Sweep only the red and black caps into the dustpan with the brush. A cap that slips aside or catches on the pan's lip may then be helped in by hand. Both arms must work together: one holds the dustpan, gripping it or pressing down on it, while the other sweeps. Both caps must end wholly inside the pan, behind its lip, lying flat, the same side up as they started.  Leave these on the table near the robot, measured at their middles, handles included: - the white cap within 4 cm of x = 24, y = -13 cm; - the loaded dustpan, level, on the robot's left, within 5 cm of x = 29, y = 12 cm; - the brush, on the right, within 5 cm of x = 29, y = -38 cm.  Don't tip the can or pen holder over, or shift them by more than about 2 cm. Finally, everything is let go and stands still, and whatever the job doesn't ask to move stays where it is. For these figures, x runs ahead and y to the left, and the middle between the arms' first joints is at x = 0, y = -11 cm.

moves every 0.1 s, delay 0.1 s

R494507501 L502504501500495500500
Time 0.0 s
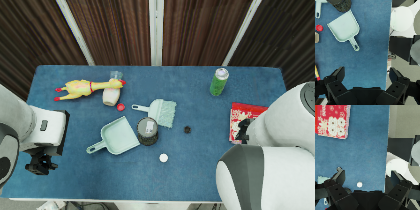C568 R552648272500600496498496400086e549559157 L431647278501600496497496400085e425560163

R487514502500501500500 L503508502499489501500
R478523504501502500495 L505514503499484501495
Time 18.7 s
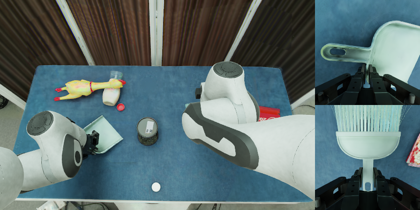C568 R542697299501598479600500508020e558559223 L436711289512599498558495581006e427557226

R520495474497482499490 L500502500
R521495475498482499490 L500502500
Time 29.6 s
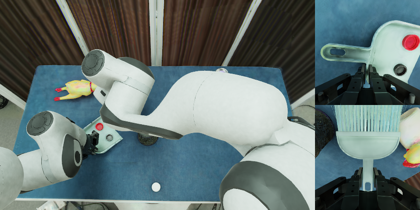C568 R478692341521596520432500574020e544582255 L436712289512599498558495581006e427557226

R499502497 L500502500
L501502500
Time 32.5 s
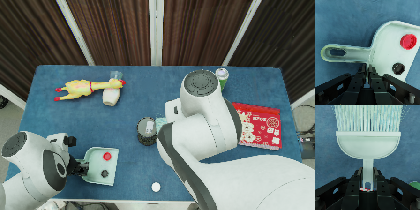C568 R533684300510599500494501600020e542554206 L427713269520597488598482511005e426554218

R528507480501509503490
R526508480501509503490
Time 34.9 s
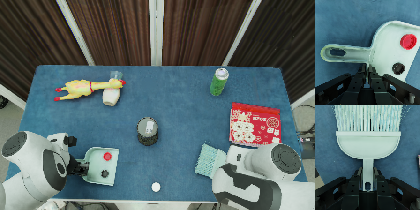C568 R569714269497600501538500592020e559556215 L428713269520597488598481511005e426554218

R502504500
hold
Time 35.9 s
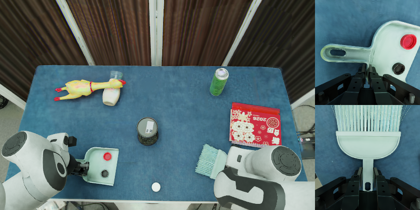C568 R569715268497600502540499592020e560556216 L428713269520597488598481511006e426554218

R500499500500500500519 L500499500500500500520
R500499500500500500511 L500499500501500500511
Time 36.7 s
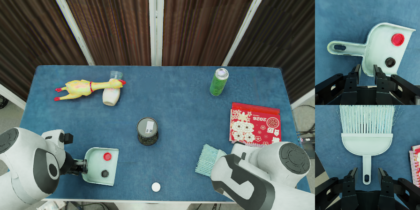C568 R570705269497600502540499592039e546553203 L428703269520597489598481511025e428552203

R500473508 L499472507
R499476509 L500475509
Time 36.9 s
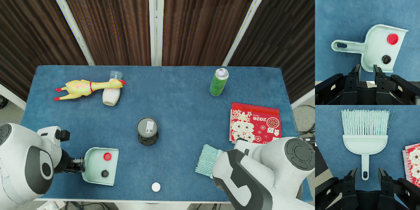C568 R570699271497600502540499592039e540553197 L428696270520597489598481511025e430552196

R499487505 L499486506
R499496501 L499496501
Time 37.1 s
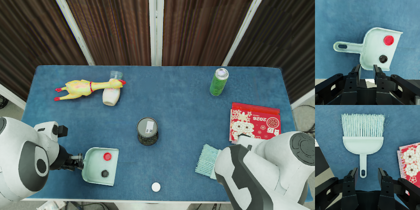C568 R570693273497600502540499592039e537553193 L428691273520597489598481511025e431552193

R499502499 L499502498
hold
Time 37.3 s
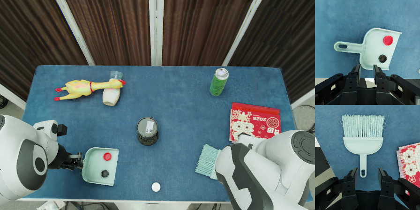C568 R570694272497600502540500592039e537553192 L428692272520597488598481511025e431552192

hold
hold
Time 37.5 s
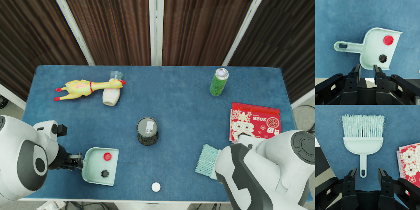C568 R569694272497600502540499592039e537553193 L428692272520597488598481511025e431552192

hold
hold
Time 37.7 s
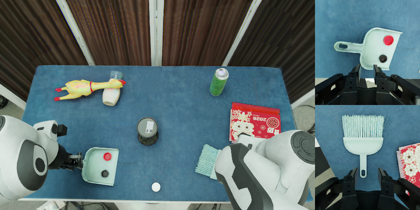C568 R569694272497600502540499592039e537553193 L428692272520597488598481511025e431552192

hold
hold
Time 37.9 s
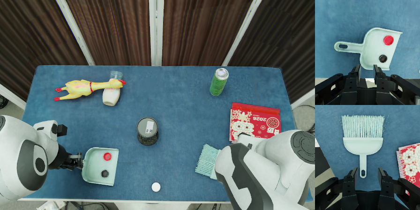C568 R569694272497600502540499592039e537553193 L428692272520597488598481511025e431552192

hold
hold
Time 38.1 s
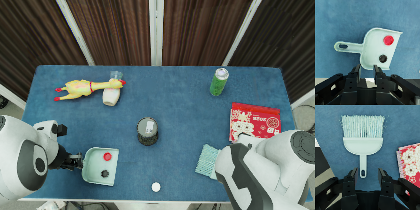C568 R569694272497600502540499592039e537553193 L428692272520597488598481511025e431552192

hold
hold
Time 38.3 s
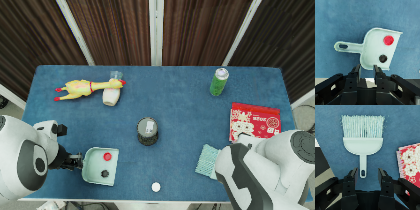C568 R569694272497600502540499592039e537553193 L428692272520597488598481511025e431552192

hold
hold
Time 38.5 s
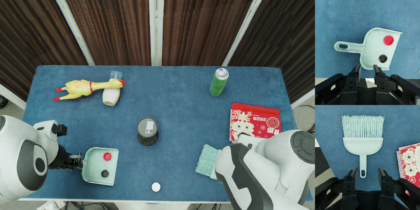C568 R569694272497600502540499592039e537553193 L428692272520597488598481511025e431552192

hold
hold
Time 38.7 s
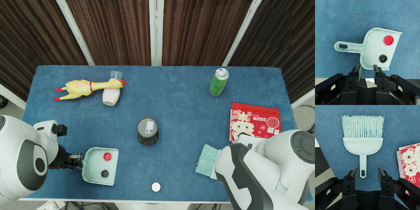C568 R569694272497600502540499592039e537553193 L428692272520597488598481511025e431552192

hold
hold
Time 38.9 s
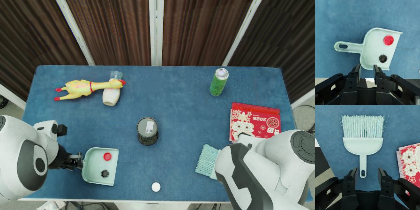C568 R569694272497600502540499592039e537553193 L428692272520597488598481511025e431552192

done
